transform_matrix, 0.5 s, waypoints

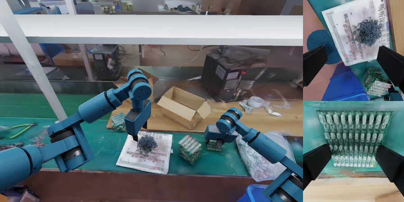R 547 -368 21, 19 -6 -98, 19 98 -2, 69. L 485 51 197, 0 0 -100, 88 -47 0, 72. Base. Camera 61 0 746, 77 0 -64, -1 -100 0
right matrix: -0.962 0.194 0.193 0.547 0.187 0.981 -0.055 -0.368 -0.200 -0.017 -0.980 0.021; gripper: 0.069
left matrix: 0.471 0.882 0.004 0.485 0.882 -0.471 0.001 0.051 0.003 0.003 -1.000 0.197; gripper: 0.072
base: 0.000 0.000 0.000

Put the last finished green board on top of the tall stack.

right matrix: -0.964 0.190 0.187 0.545 0.183 0.982 -0.057 -0.368 -0.195 -0.021 -0.981 0.032; gripper: 0.045
